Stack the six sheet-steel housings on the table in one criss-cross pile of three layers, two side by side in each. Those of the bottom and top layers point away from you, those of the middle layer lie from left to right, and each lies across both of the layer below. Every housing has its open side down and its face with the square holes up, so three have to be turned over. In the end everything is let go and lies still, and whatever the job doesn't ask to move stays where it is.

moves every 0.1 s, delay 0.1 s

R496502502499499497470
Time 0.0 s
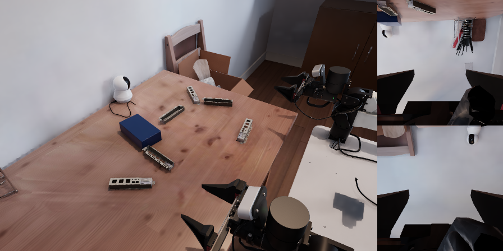C539 R582618457416509553447494416088 L501618327413507549450494413088

R492504504498498493470
R483506508497496489483
R476507512496495487500
R471508515496494486500
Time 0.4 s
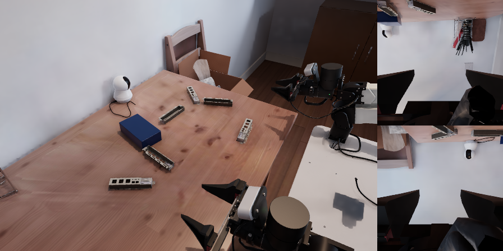C539 R578623459416524549449497414058 L501618327413507549450494413088

R469507516497494486500
R469509515497493486500
R469512515496494485500
R470514515495494484500
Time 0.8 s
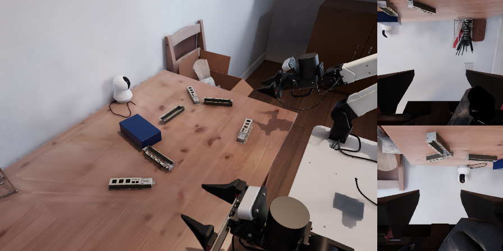C539 R567628465420544540455501411058 L501618327413507549450494413088

R471516515495494483500
R471518513495493482500
R471518513494493482500
R472519513494494482500
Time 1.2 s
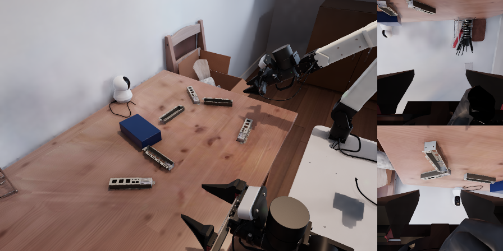C539 R555634471429564531463504407058 L501618327413507549450494413088

R473519512494494482500
R474520512494494481500
R474520513494494481500
R475521513494494480500
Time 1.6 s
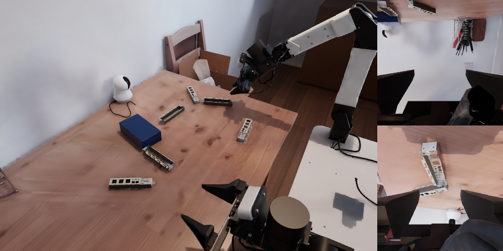C539 R543640477443580520471504404058 L501618327413507549450494413088

R477521511494494481500
R488516505495496487500
R491514504496497488500
R488513506496497488500
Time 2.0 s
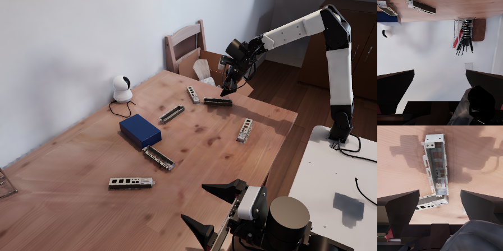C539 R535645482458590512478503403058 L501618327413507549450494413088

R488514505496497488500
R494513502496497490500
R496510501497497491500
R496510501497497491500
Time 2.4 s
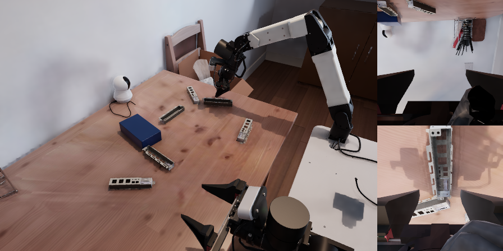C539 R530647484468595507482501402058 L501618327413507549450494413088

R496510501497498490500
R497510500497498490500
R498509500497498491500
R499510500496497491500
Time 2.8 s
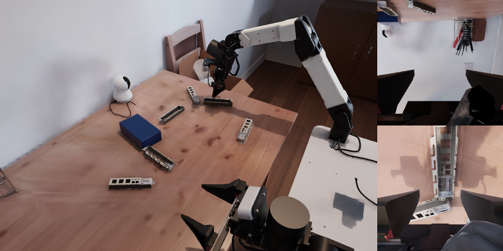C539 R527649486477597504484501401058 L501618327413507549450494413088

R499510500496497491500
R502509498497498493500
R504508497498499495500
R503506498
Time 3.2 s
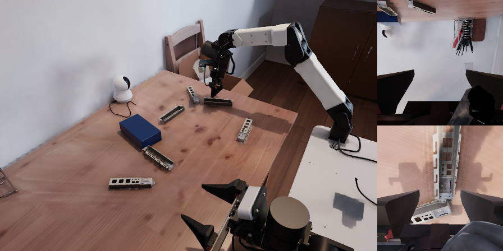C539 R526650486484599501487499401058 L501618327413507549450494413088

R501506498
R501507498
R501507498
R501505498
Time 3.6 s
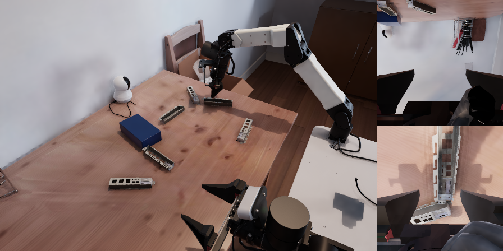C539 R527650486485599500487498401058 L501618327413507549450494413088

R501502499
hold
hold
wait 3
R501504498 L500500503500500496464
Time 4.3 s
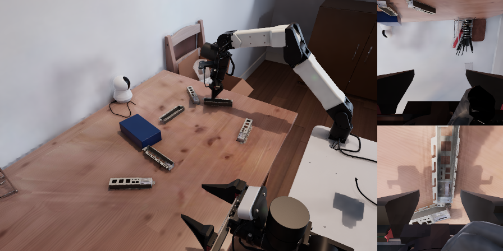C539 R527651486486599500488498401058 L501618327413507549450494413088

R501508495 L500501506501500493464
R500512496 L499500511502500487478
R498512500 L499501515502500483495
R498511502 L499500518503500482500
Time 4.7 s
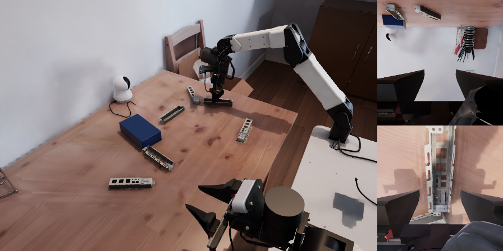C539 R528656484488599499488497401058 L501618330416518550449501414053

R498510502 L499502519503500481500
R498507502 L499502519503500481500
R499505502 L500502520502500481500
R499503502501501501460 L500502520502500481500
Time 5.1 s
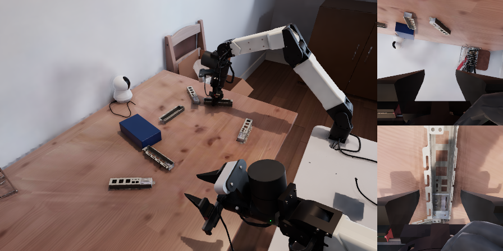C539 R528659484486599500488498401058 L501619338423537552450516415053

R500501502501501501460 L500502520502500480500
R499499501500501501460 L501503520503501480500
R499499501500501500465 L503504522503502480500
R500493501500501500465 L503504522502502480500
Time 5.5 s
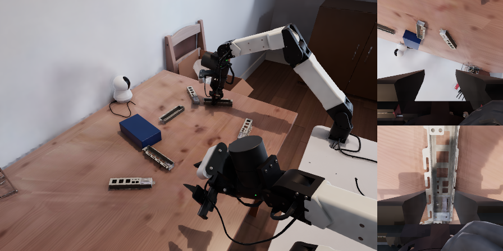C539 R527660484486599500487498401035 L500620346434553553456530415053

R500487501500500500465 L503502522502501480500
R500479499500499502490 L503503521502501479500
R499472498500499503490 L503503521502501479500
R496472489499495509490 L503504521502502479500
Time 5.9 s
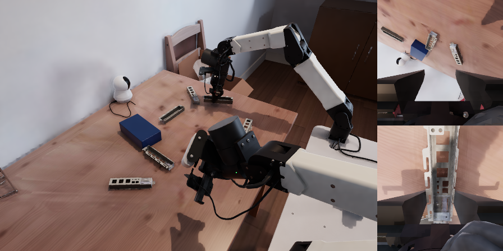C539 R528656484486599500487498401035 L501620354450567555464542417053

R494475481499492515490 L502503521502502480500
R490478474499489519490 L503503521502501480500
R486479473499489521490 L503503520502501480500
R485480471499489521490 L503503520501501479500
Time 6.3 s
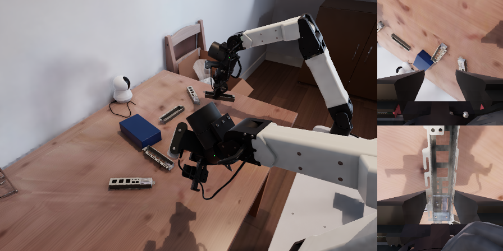C539 R527648476471595497496495400035 L501621363469575558475553419053

R485480471499489522490 L503503521501502479500
R485479471499488522490 L503503520501502479500
R485479472499488522490 L504504520502501479500
R485478471499489522490 L504503520502501479500
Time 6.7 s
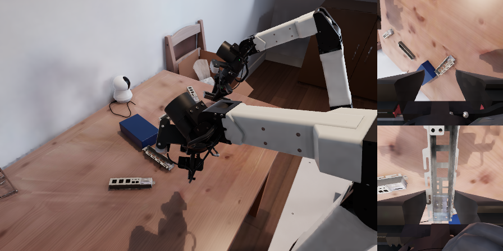C539 R524642465450586489511494401035 L501621371490579560488559420053

R486477470499489522490 L504503520501501479500
R486476470500488522490 L504503520501502479500
R486476471500488523490 L504503520501502479500
R487476470499489523490 L504503520501502479500
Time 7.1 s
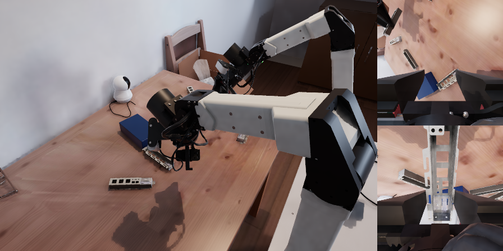C539 R520637454433571480525496403035 L501621379511577563503563422053

R488475470499489523490 L504503520501501479500
R488475470499489522490 L504503519501501478500
R488474470499489522490 L504502519501501478500
R489474469499488522490 L504502519501502478500
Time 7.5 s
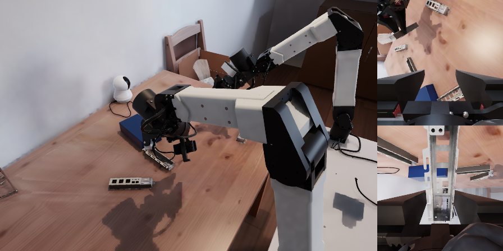C539 R517632442421552469537503407035 L501621387530571564518562424053

R490474469499488523490 L505502520501502478500
R491474469499489523490 L505502520501501478500
R492475469499489522490 L505502519501501478500
R492475469499489521490 L505502520501502477500
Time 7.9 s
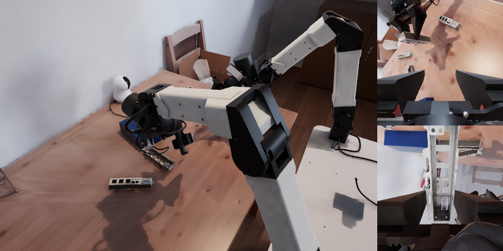C539 R514625430415531457548512413035 L501621395547559566532558425053

R493476471499490521490 L505502519501502478500
R496482481499493515490 L506503512500501484500
R498483484499494513490 L506501510500501486500
R498485485499494512490 L504501511500501486500
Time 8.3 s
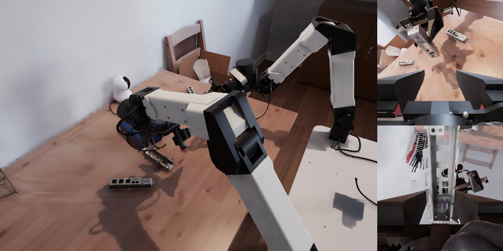C539 R511619421416513448554521418035 L501621402558547566543552426053

R498486483499493512490 L504503510500502486500
R499488488500495510490 L505503507499501488500
R499488491500496510490 L505502505500501489500
R499489492499495510490 L504502506500501489500
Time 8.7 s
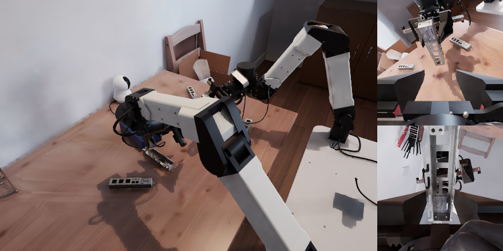C539 R510617416418502442556527422035 L501620405564538566548547426053

R499490492499495510490 L504503505500501488500
R500490492500495510490 L504503505500501489500
R500491493500496508490 L504503504500501490500
R500492493500496508490 L504503504500501490500
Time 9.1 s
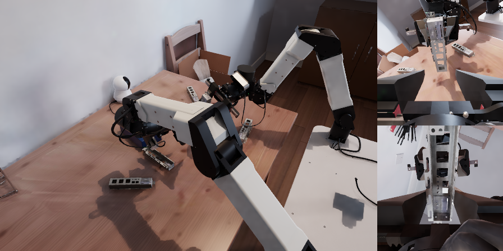C539 R510615413422494438558532425035 L501620407568531567553543427053

R500492494499496508490 L504503504500501489500
R501494496499497506490 L504502502500501492500
R501494498500499504490 L504502500499501494500
R501495499 L503502500500501496500
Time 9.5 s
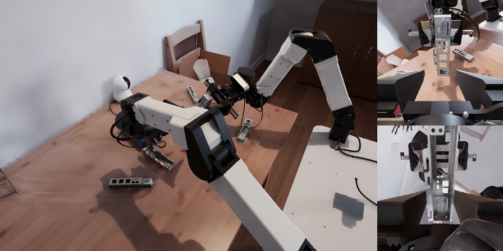C539 R510614411425488435558536427035 L501620408571525566555539426053

R501497499 L503504501499500496500
R500497500 L503504501499500497500
R500497500 L502503501
R500498500
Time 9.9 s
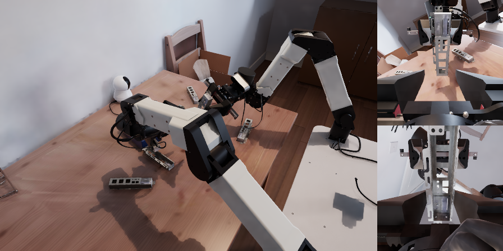C539 R510613411426487434558536427035 L501621408571524566555538426053

hold
L501502500
hold
hold
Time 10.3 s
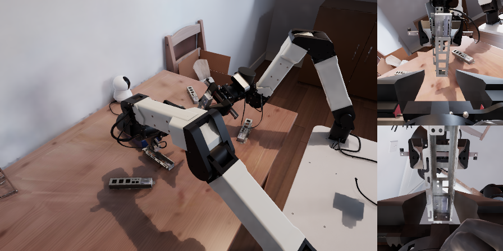C539 R510613411426487434558537427035 L502621408571524566556538426053

hold
hold
L510498506
L520496513
L522492517
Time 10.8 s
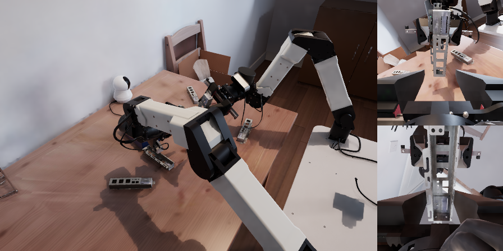C539 R510613411426487434558537427035 L504622409572523566557535425053

L517492516
L508496510
L504496507
L501496504500499501460
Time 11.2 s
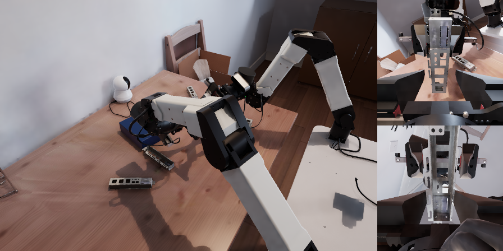C539 R510613411426487434558537427035 L511621414572523565556536425053

L500496502500499501460
L499496500500500501462
L499496500500500501473
L500496500500500501473
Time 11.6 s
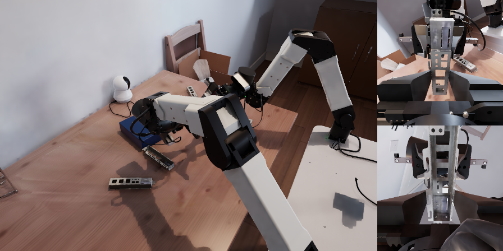C539 R510612411426486435557537427035 L511621415572523566556537426028

L500498500500500500473
R501502500500500499517
R501502500500500499517
R500502500500500499514
